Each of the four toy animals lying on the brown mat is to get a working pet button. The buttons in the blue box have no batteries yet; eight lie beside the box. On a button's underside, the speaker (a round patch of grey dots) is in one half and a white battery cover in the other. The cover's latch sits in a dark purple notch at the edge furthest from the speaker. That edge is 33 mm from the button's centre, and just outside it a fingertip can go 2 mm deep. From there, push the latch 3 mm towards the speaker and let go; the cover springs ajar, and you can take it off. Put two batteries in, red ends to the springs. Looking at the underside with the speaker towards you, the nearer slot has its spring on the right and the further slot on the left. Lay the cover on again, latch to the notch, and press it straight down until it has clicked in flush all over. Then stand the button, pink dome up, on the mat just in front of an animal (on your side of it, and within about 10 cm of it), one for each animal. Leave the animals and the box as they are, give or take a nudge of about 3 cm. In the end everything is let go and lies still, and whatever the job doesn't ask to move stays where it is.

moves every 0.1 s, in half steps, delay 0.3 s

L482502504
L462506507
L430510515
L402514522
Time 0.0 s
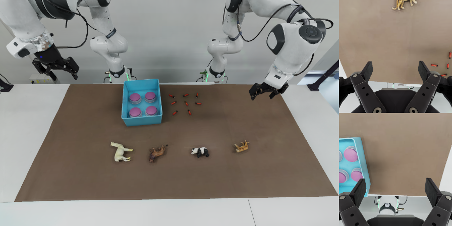C554 R390625381500600505400500494088e396581493 L615650380506599509400507496087e603583493

L369516531
L351516539496496502500
L337516545494496504500
L333516549492494504500
L335518549492494504500
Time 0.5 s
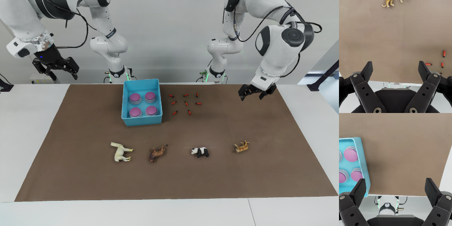C554 R390625381500600505400500494088e396581493 L601653381507599511400507497087e601583493

L335518549492494504500
L337520547492494504500
L337520547494494504500
L337520545494494504500
L337520543494494506500
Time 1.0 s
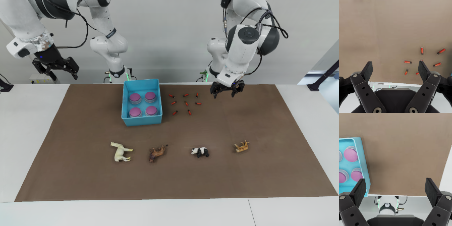C554 R390625381500600505400500494088e396581493 L569657388506599508400506495087e596582497

L333522539494494506500
L331526535496494506500
L329528531498494506500
L327526526498496506500
L326522520498496504500
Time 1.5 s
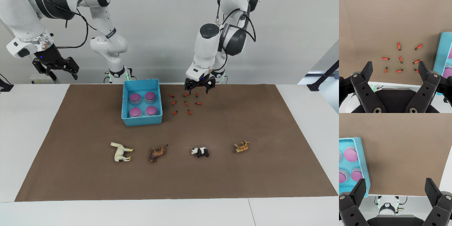C554 R390625381500600505400500494088e396581493 L538661396504600504400505493087e592582498

L326522518496496504500
L328524514496496502500
L328528514496496502500
L336546511496496502500
L342566509494494502500
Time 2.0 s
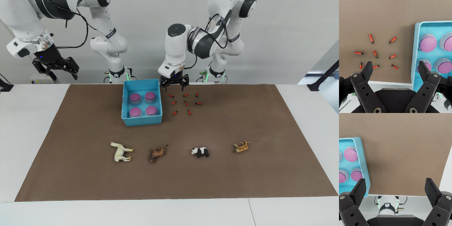C554 R390625381500600505400500494088e396581493 L503666405501600503400501491087e584586490

L376588501496496502500
L406602498
L444598491
L470586487
L486568486
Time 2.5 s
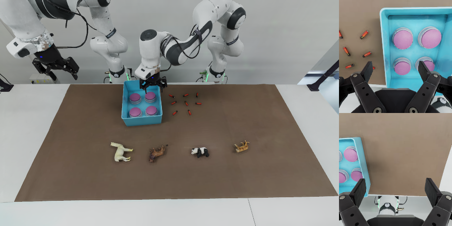C554 R390625381500600505400500494088e396581493 L479677410500600501401500490087e574593481

L494556490494496500500
L498534492494496500500
L500516494494498498500
L502502494494498498500
L502498492492498498500
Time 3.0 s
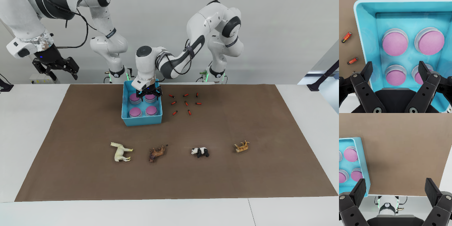C554 R390625381500600505400500494088e396581493 L473693410499600503401499489087e570599474

L500498492494498498500
L500498494494498498500
L500498496
hold
hold
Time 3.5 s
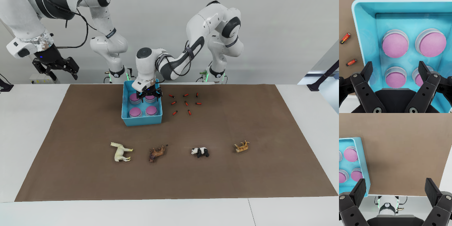C554 R390625381500600505400500494088e396581493 L473695409500600502401500489087e570599474

hold
L502496498
L502496500
L502496500
hold
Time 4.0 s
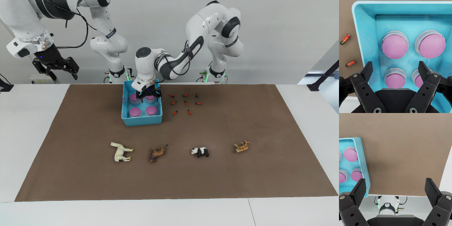C554 R390625381500600505400500494088e396581493 L473695409500600500401500488087e569599474

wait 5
L502524502
L502548502
L502572502
L498588500
L496590500
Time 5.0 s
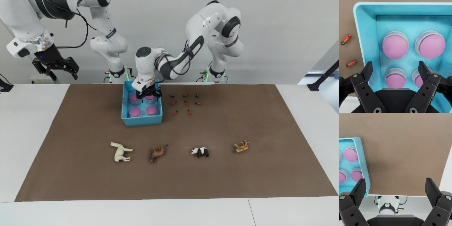C554 R390625381500600505400500494088e396581493 L473695409500600500401500488087e569599474

L492584498
L490570498
L492558498
L492540498
L498536498
